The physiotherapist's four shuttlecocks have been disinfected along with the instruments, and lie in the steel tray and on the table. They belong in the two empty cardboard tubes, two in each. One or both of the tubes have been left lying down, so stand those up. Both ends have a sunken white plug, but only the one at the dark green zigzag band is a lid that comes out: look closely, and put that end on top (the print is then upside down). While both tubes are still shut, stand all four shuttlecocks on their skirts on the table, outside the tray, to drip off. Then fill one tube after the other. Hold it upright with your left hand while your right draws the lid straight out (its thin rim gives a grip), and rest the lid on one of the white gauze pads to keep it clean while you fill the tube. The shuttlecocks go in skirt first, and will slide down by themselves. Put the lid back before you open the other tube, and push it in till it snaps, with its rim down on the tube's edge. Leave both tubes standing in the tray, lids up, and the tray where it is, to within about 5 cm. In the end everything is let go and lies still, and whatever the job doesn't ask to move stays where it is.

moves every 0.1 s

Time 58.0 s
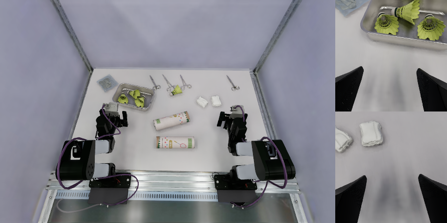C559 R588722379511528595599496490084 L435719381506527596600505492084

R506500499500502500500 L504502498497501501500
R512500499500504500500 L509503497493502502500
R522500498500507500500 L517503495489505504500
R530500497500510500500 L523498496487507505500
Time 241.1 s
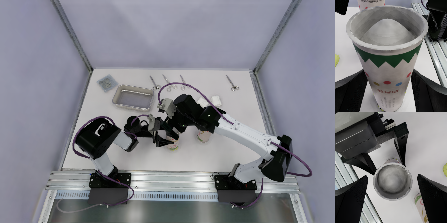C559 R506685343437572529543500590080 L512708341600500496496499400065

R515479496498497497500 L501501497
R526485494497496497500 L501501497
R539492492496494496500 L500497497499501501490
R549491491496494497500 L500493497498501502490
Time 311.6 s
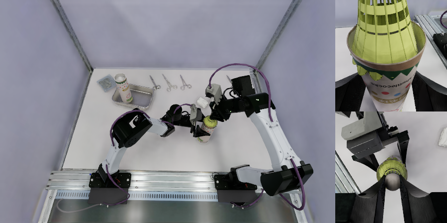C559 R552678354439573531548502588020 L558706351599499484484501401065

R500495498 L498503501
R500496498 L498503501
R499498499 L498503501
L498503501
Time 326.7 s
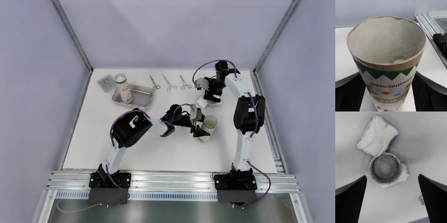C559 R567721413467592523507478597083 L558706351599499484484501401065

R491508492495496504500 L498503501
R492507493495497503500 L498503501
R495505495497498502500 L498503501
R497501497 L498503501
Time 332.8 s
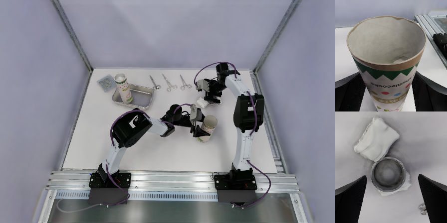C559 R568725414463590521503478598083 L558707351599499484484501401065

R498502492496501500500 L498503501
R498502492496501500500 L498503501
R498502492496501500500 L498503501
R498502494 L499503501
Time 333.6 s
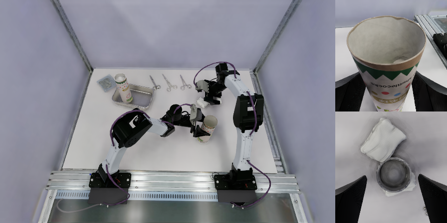C559 R567726412463591518504482598083 L558707351599499484484501401065

L498503501
L498503501
L498503501
L498503501
R501502503 L498503501
R501505504 L498503501
R502508505 L499503501
R502509506 L499503501
R503508507503499500500 L498503501
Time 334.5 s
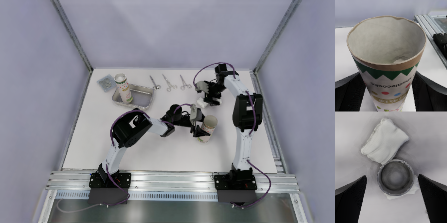C559 R567728412463591517504484599083 L558707351599499484484501401065

R504506508504499500500 L498503501
R505506509504499500500 L498503501
R506508507503499500500 L498503501
R507511504 L498503501
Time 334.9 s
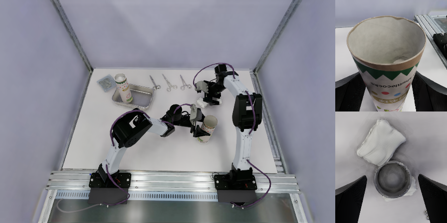C559 R567729413463591518504482598083 L558707351599499484484501401065

R507513503501499500500 L498503501
R506512502 L498503501
R506511500 L498503501
R506510500 L498503501
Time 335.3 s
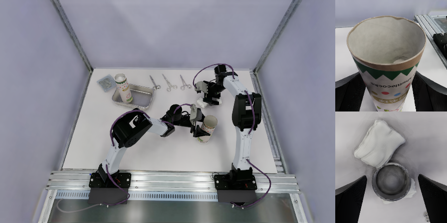C559 R567731414463591518504482598083 L558707351599499484484501401065

R506508499 L498503501
R506508499 L498503501
R506508499 L499503501
R506507499 L499503501
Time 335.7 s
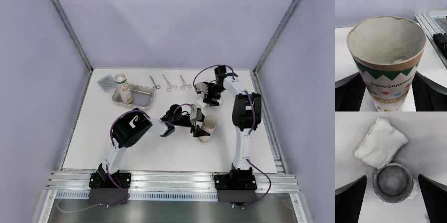C559 R567732413463591518503482598083 L558707351599499484484501401065

R505503501 L498503501
R502500502 L498503501
L498503501
L498503501
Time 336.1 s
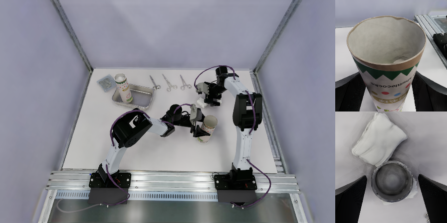C559 R569733414463591519503481598083 L558707351599499484484501401065

L498503501
L498503501
L498503501
R499500499499501500486 L498503501
R499500499499501500486 L498503501
R499500499499501500490 L498503501
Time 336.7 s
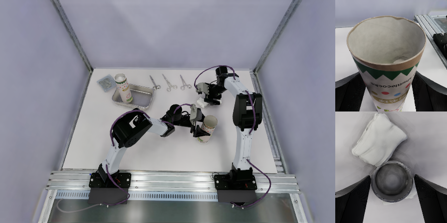C559 R569733414463591519503481598070 L558707351599499484484501401065

L498503501
L498503501
L499503501
R500500500500500500495 L499503501
R500499500500500500495 L498503501
L498503501
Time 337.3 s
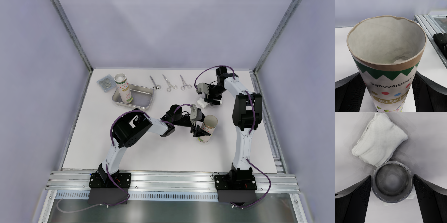C559 R569733414463591518503481598066 L558707351599499484484501401065

L498503501
L498503501
L498503501
L498503501
L499503501
L498503501
L498503501
L498503501
R500499500500500500493 L498503501
R500499500500500500493 L498503501
R500499501500500500494 L498503501
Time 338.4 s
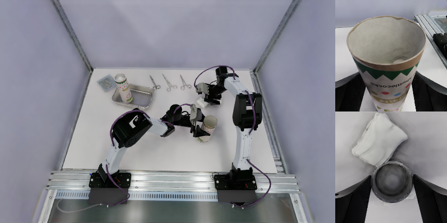C559 R569733414463591518503482598066 L558707351599499484484501401065

R500499501500500500504 L499503501
L499503501
L498503501
L498503501
L498503501
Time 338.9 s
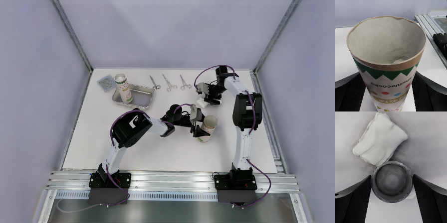C559 R569733414463591518503482598066 L558707351599499484484501401065

L498503501
L498503501
L498503501
L498503501
L498503501
L498503501
L498503501
L498503501
L498503501
L498503501
R500494499 L499503501
R500488498 L499503501
R501481498 L498503501
R501476497499501500500 L498503501
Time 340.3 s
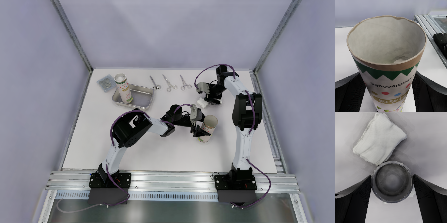C559 R569731414463591518503482598066 L558707351599499484484501401065

R500472496 L498503501
R498471495499502501500 L498503501
R496469490499504503500 L498503501
R495466487499507505500 L498503501
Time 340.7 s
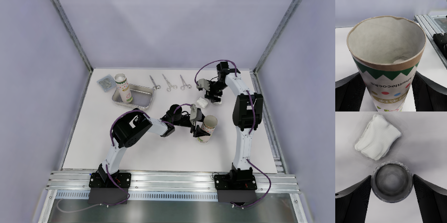C559 R568726414463591517505483598066 L558707351599499484484501401065

R491455475499510508500 L499503501
R488440466500512510500 L498503501
R486428454500513512500 L498503501
R484426447499513512500 L498503501
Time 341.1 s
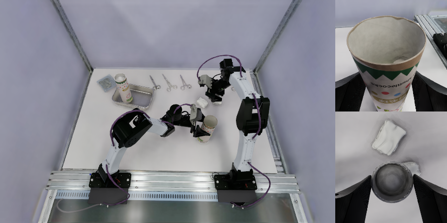C559 R567712406458588521518486597066 L558707351599499484484501401065

R482431444498513513500 L499503501
R481437443496513513500 L499503501
R480444442495513514500 L498503501
R479448441495513515500 L498503501
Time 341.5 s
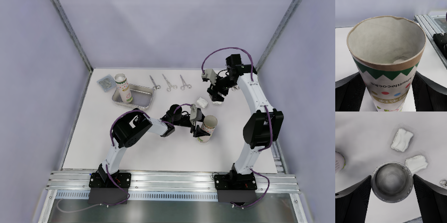C559 R562691392451583527532488594066 L558707351599499484484501401065

R480460441495511514500 L498503501
R481469443496510513500 L498503501
R482477448496509512500 L498503501
R483485450496508510500 L498503501
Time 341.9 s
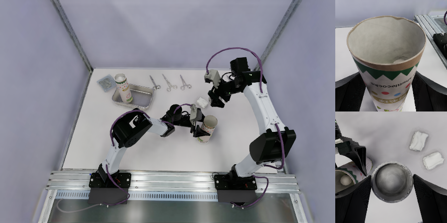C559 R558681377445578530542495591066 L558707351599499484484501401065

R484489451497507510500 L499503501
R485493453497505509500 L499503501
R488494465499504507500 L498503501
R488492474504502506500 L498503501
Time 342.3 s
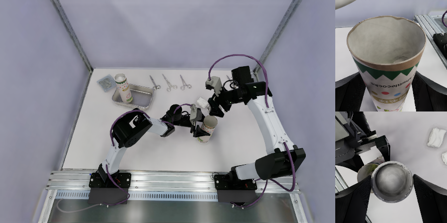C559 R555678364442576530547501588066 L558707351599499484484501401065

R489495478506500505500 L498503501
R489497480507498505500 L498503501
R492496488508499504500 L498503501
R494500494506499503500 L498503501
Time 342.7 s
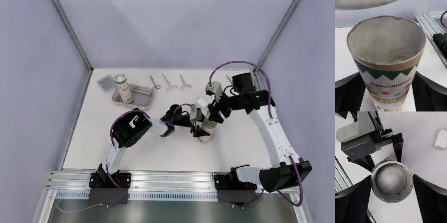C559 R552677356439573531546501589066 L558707351599499484484501401065

R496507498504499502500 L498503501
R497511499 L498503501
R497510498502499501500 L498503501
R497507498503499501500 L499503501
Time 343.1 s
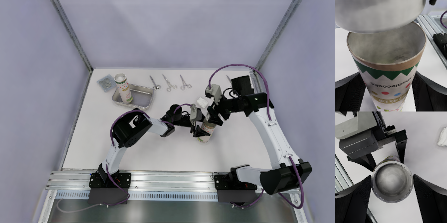C559 R552680355439573530547502588066 L558707351599499484484501401065

R497506498503499501500 L499503501
R497507498503499501500 L499503501
R497506499503499501500 L498503501
R497503500504499501500 L498503501
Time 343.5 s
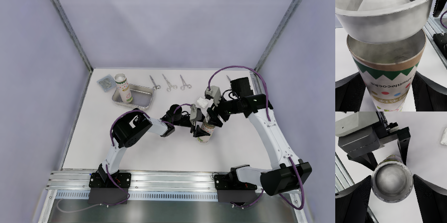C559 R552682354439574529546503588066 L558707351599499484484501401065

R497501501505499502500 L498503501
R497500501505499502500 L498503501
R497500501504499501500 L498503501
R497500502504499501500 L498503501
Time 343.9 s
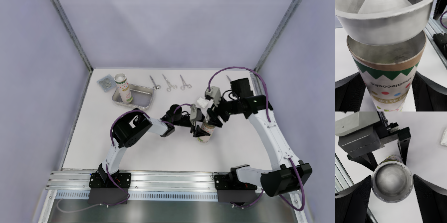C559 R552682354439573530546502589066 L558707351599499484484501401065

R497500502504499501500 L498503501
R498500501503499501500 L498503501
L498503501
L499503501
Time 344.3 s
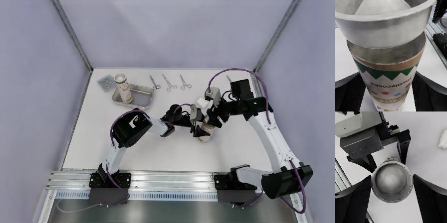C559 R551682354438572532546500589066 L558707351599499484484501401065

L498503501
L498503501
L498503501
L498503501
R500503499501500500500 L499503501
R500505498 L498503501
R500507497503500500500 L498503501
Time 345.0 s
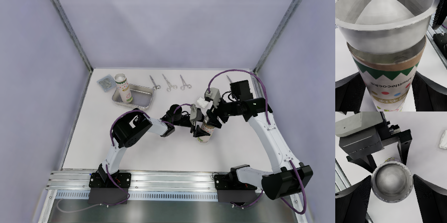C559 R551683354438572532545500589066 L558707351599499484484501401065

R500505498505500501500 L498503501
R501502500505501501500 L499503501
R501499502504501500500 L498503501
R500498504 L498503501
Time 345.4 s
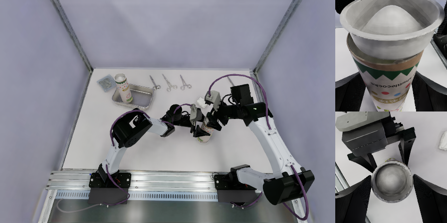C559 R551684353437570534545497589066 L558707351599499484484501401065

R501499503 L498503501
R501500503 L498503501
R502500503 L498503501
R502500502 L498503501
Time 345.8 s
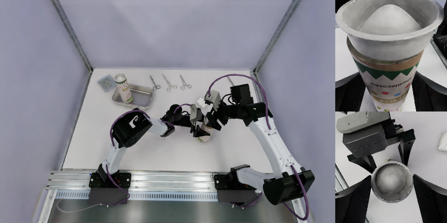C559 R551684353437569534545497589066 L558707351599499484484501401065

R502500502 L499503501
R502501502 L499503501
R502501502 L498503501
R502501501 L498503501
R502501501 L498503501
L498503501
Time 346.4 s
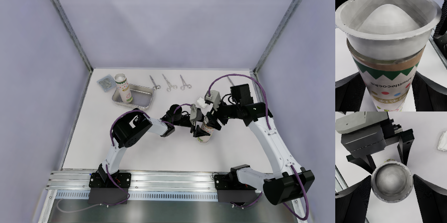C559 R551684353437570535545496589066 L558707351599499484484501401065

L498503501
L499503501
L498503501
L498503501
R500503501 L498503501
R499505501 L498503501
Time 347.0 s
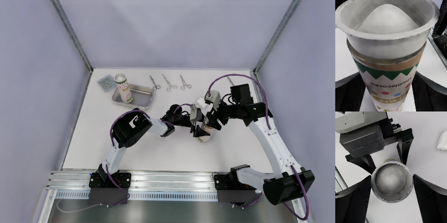C559 R551684353437570535545496589066 L558707351599499484484501401065

R499507502501500501490 L498503501
R499509502 L498503501
R499509502 L499503501
R499507502 L499503501
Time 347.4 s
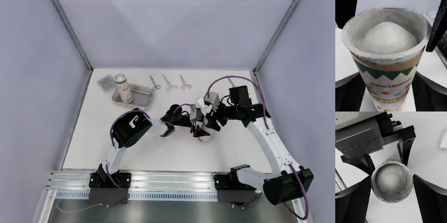C559 R551687354438570534546497589066 L558707351599499484484501401065

R499506503 L498503501
R499507503 L498503501
R499507503 L498503501
R499510501 L499503501
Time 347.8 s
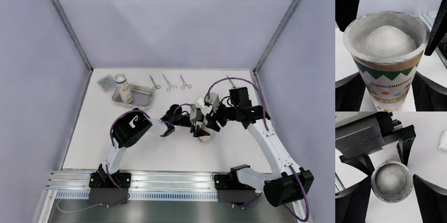C559 R551688354437569536546496589066 L558707351599499485485501401065

R499511500 L499503500
R499511500500499500490 L499503500
R500511500 L499503500
R500511500 L499503500
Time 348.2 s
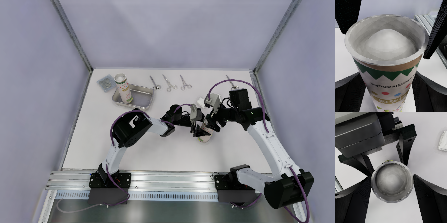C559 R551689354437568537546494589066 L558707351599499485485501401065

R500511500497499499490 L499503500
R500511499497499499490 L499503500
R500511500497499499490 L499503500
R500511499497499499490 L499502500
R500511499497499499490 L500503500
R500511499497499499490 L500503500
R500511499497499499490 L500503500
R500511499497499499490 L499503500
R500511499497499499490 L499503500
R500511499497499499490 L499503500
R500511499497499499490 L500503500
R500511499497499499490 L499503500
R500511499497499499490 L500503500
R500511499497499499490 L499503500
R500506499497499499516 L500503500
R500502499497499499515 L500503500
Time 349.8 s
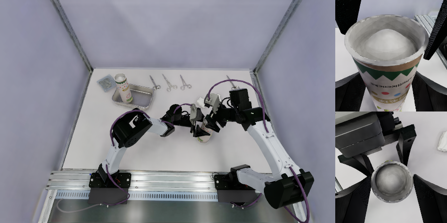C559 R551689354437568537546495589073 L558707352599499485485501401065

R500502499497499499513 L500503500
R501499498 L499503500
R501496498 L499503500
R501496498 L499503500
R500496497 L500503500
R500496497 L500503500
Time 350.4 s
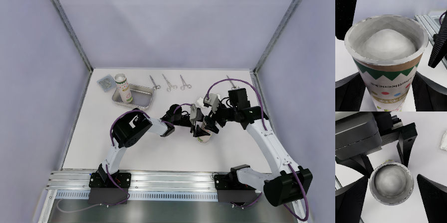C559 R551691354437569535546496589079 L558707352599499485485501401065

R500496497 L500503500
R500495499 L499503500
R499494500 L499503500
R499495501 L499503500
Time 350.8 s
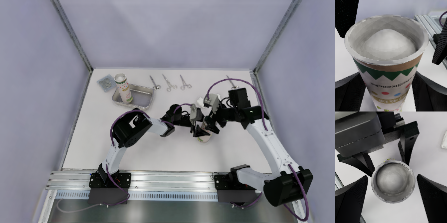C559 R551690353438570535546497589079 L558707352599499485485501401065

R499497501 L499503500
L500503500
L500503500
R499494499 L500503500
R500489498499500500500 L499503500
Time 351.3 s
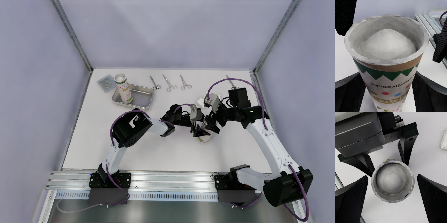C559 R551689353437570535545496589079 L558707352599499485485501401065

R500480496499499500500 L499503500
R500475494498497500500 L500503500
R507475492499493500500 L500503500
R514478489499490500500 L500503500
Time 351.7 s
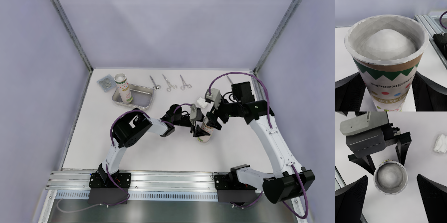C559 R552680354437569535543494590079 L558707352599499485485501401065

R527484489498490501500 L499497500
R535487489498491501500 L499490500498500503490
R538489493497495501500 L498480502498499503490
R536489495496498502500 L496471504498498502490
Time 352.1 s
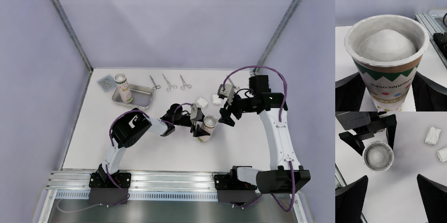C559 R565674355437570534542493591079 L558707352599501485485500401065

R522492494496498502500 L496470504
R518493497497500503500 L495467509500494499490
R516494500497503503500 L494463515502489496490
R511495501497503504500 L487460523503482495490
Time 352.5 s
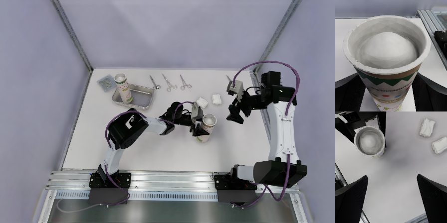C559 R573671357439570536544493589079 L557706352599507489489496401065

R506497500498502504500 L480458530504476493490
R497500496497499504500 L472456536505471493490
R496500494498499504500 L466453542506468492490
R496500495498500503500 L461451545508466491490
